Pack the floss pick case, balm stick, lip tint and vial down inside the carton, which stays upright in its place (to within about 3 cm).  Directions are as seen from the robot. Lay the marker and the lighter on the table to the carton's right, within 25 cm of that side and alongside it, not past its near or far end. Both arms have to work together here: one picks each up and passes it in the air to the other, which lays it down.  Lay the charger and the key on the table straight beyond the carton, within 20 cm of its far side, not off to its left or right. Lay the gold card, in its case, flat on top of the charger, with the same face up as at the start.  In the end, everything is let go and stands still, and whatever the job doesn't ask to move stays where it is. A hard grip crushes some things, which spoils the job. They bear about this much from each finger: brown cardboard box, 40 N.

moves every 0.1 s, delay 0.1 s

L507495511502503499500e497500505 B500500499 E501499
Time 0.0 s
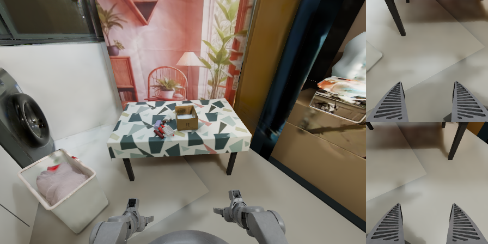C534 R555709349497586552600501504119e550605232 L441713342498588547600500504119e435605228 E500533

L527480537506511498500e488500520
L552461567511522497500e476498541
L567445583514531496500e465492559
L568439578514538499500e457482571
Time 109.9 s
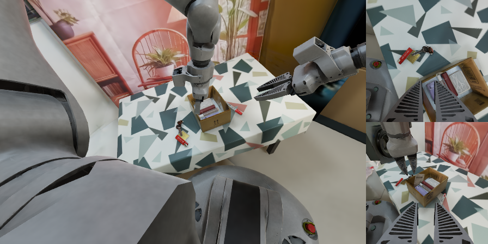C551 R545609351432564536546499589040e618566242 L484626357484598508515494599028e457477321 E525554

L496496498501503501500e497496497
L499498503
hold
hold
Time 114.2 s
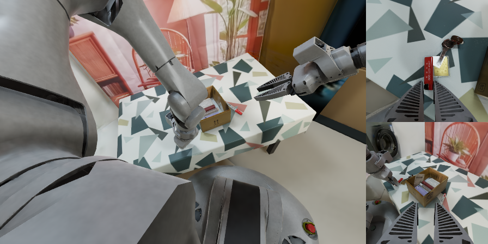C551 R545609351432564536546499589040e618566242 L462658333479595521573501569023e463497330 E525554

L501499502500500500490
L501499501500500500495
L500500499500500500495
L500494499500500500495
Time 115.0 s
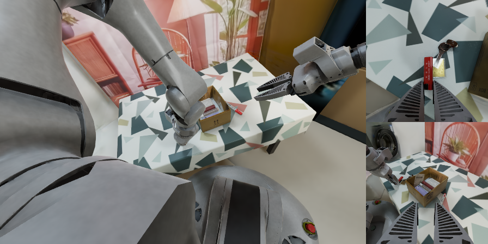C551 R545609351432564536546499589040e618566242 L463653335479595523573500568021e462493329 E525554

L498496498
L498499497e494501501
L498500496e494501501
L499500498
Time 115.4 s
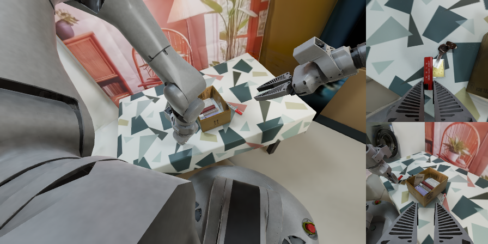C551 R545609351432564536546499589040e618566242 L463651335479595522573500569021e460491328 E525554

L498500498
L498500498
hold
hold
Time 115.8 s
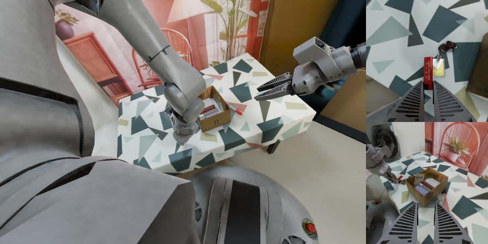C551 R545609351432564536546499589040e618566242 L463651334479595522573500569021e460491328 E525554

hold
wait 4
Le500499500
L501500499500497499500e499499500
L502499498500494498500e497498499
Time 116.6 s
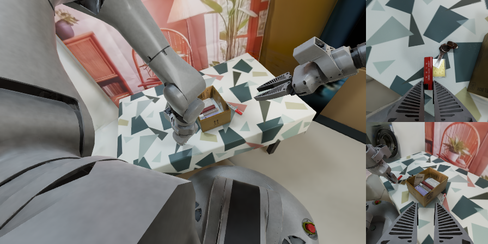C552 R545609351432564536546499589040e618566242 L462651334479595521572501569021e459491328 E525554

L504499498500490497500e495497499
L507499498499487495500e493495499
L510498498499484494500e492494498
L513497498500482493500e491494498
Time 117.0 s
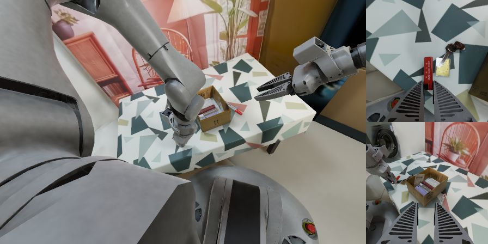C552 R545609351432564536546499589040e618566242 L462651331479596517561500579021e458490328 E525554

L517496499501480493500e490495498
L520494500501478492500e489494498
L522493502501476491500e488493497
L525491504501474490500e487492497
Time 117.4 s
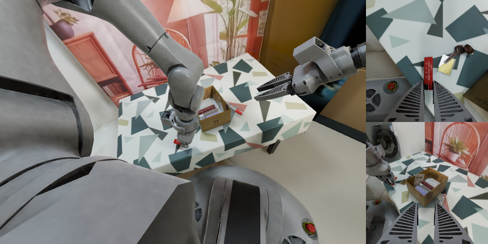C552 R545609351432564536546499589040e618566242 L467650329483598511535496593021e454488327 E525554

L528489507502473490500e487493497
L530487511502472491500e487494497
L530486513502472491500e487494497
L529485515502472492500e487494496
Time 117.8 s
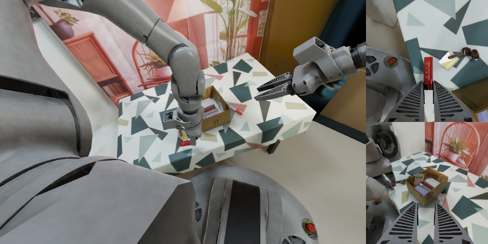C552 R545609351432564536546499589040e618566242 L476646329491599506497493600021e449486326 E525554

L528483516502472492500e487494496
L525482517502473493500e487494496
L523481517502474493500e487494496
L521481517501476494500e488495496
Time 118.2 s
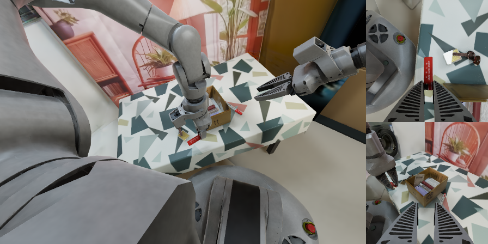C552 R545609351432564536546499589040e618566242 L486640333498600505460495591021e444484325 E525554

L519482517501478495500e490496496
L516484516500480496500e492496497
L513485514500483496500e492497497
L511487513500486497500e493497497
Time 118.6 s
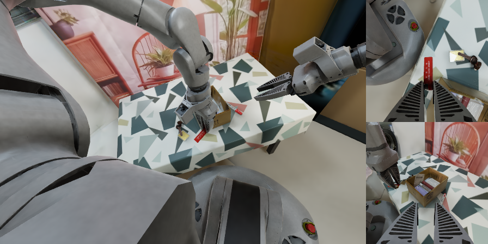C552 R545609351432564536546499589040e618566242 L492634337502600503435499576021e441483324 E525554

L508490511501489498500e495497498
L505493509501493499500e497498498
L503496506501497499500e498498499
L502497505
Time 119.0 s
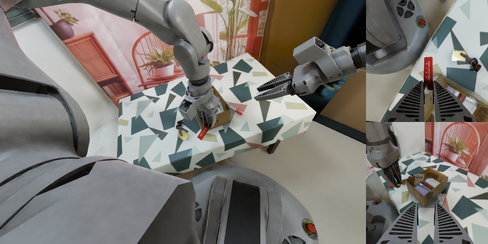C552 R545609351432564536546499589040e618566242 L494631339504600503426501568021e439482323 E525554

L501498504
L501499504
L501499503
L501499503
L500499503
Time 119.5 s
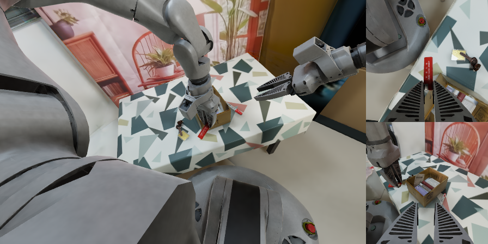C552 R545609351432564536546499589040e618566242 L494631339504600504426501568021e439482323 E525554

hold
hold
L502499501500499500500e501500500
L506499502499496499500e502500500
L512498502499492497500e503500501
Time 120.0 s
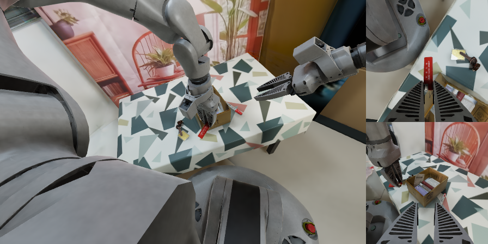C552 R545609351432564536546499589040e618566242 L495630340504600504425501566021e439482323 E525554

L518497504498488496500e504501501
L522496506497484496500e505501502
L526495510497481495500e507502502
L527495513497478495500e507502502
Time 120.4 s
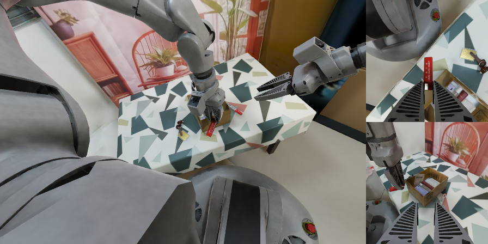C552 R545609351432564536546499589040e618566242 L503629342510599502414508550021e440482323 E525554

L528493517496475495500e508502502
L528493520495473495500e509502502
L526493522495471496500e510503503
L523493523495470497500e510503502
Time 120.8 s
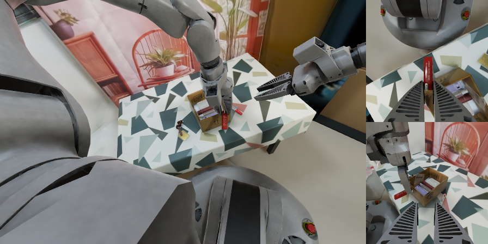C552 R545609351432564536546499589040e618566242 L514625349518598500403518515021e443483324 E525554

L519494523494469497500e510503502
L515494523492469498500e510503502
L512495521491469499500e510504503
L510496517491470500500e510504502
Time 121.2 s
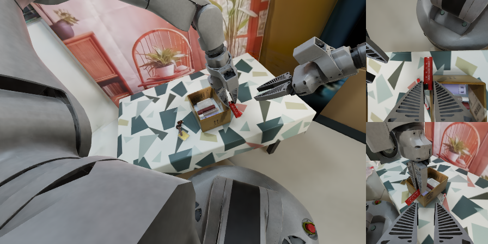C552 R545609351432564536546499589040e618566242 L522622359522597499407521469021e446484325 E525554

L507498512490472500500e509503502
L506498508490473500500e509503502
L504498504490475501500e508503501
L504498500489478501500e508503501
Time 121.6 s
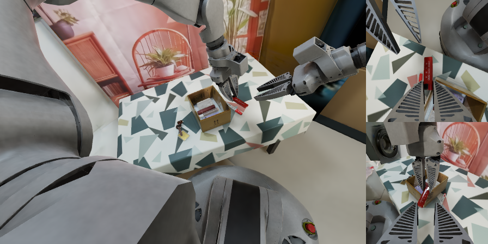C552 R545609351432564536546499589040e618566242 L525620364525597495428515433021e450485326 E525554

L504498497490481501500e508503501
L504498496491484501500e506502501
L503498494492487501500e505502501
L503499494494491500500e504502501
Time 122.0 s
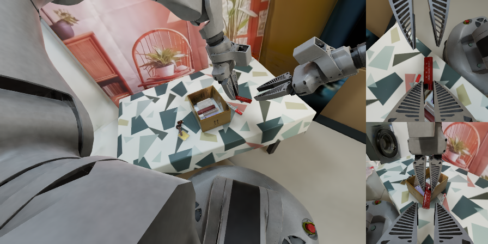C552 R545609351432564536546499589040e618566242 L526619363526596489448504415021e452485326 E525554

L503500495496495500500e503501500
L501500497e502501500
L500501498
L500501497
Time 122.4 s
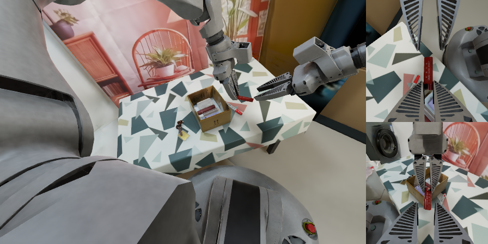C552 R545609351432564536546499589040e618566242 L527619363527595487454501411021e453486326 E525554

L500501497
L500501497
L500501497
L501500498
hold
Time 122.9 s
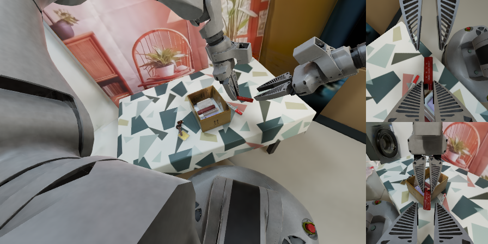C552 R545609351432564536546499589041e618567243 L527619362527595486454500411021e453486326 E525554

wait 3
R491510507e494506506
R472528519e482516518
R464533521e478518521
R475514512e487510513
R491500505
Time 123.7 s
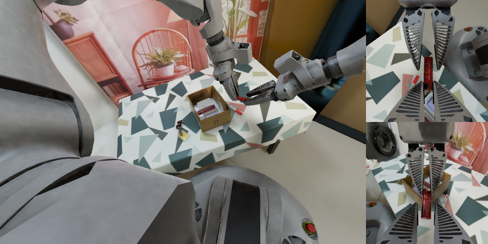C552 R536619356432564536546500589041e613571247 L527619362527595486454500411021e453486326 E525554

R499498503
R500499502
R501499502
hold
R500500501500500500495
R500500501500500500495
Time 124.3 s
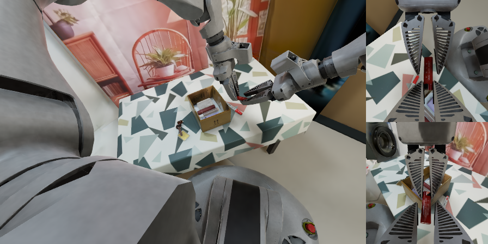C552 R535619357432564536546499589040e612572248 L527619362527595486454500411021e453486326 E525554

R500500501500500500490
R500500500500500500490
R500500500500500500490
R500500500500500500490
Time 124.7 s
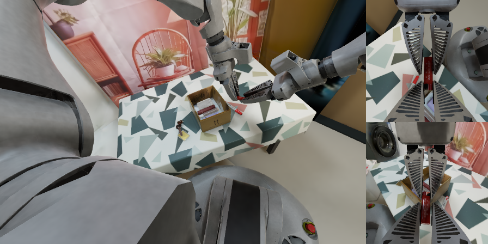C552 R535619357432564536546499589026e612572248 L527619362527595486454500411021e453486326 E525554

R501500500500500500490
R501500501500500500490
R501500501500500500495
R501500501500500500495 L500500500500500500514
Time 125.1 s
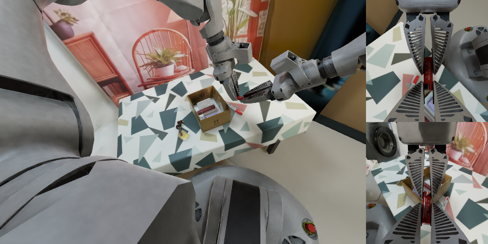C552 R535619357432564536546500589022e612572248 L527619362527595486454500411021e453486326 E525554

R501500501500500500495 L500500500500500500514
R500500500500500500505 L498494501500500500510
R498499499 L497488502
R498499499 L496484504
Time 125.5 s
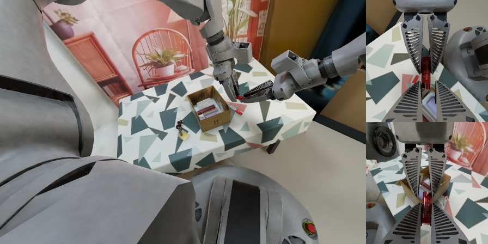C552 R535619358432564536546499589022e612571248 L527618362527595485454500411033e453485326 E525554

L496484504
L497490503
L498496502
L498499502
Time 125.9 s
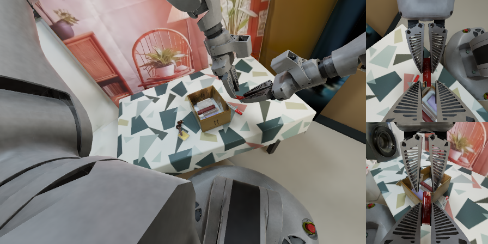C552 R535619358432564536546499589022e612571248 L526613362527595486453500412033e452483325 E525554

L498499502
L498499502
L498499502
hold
hold
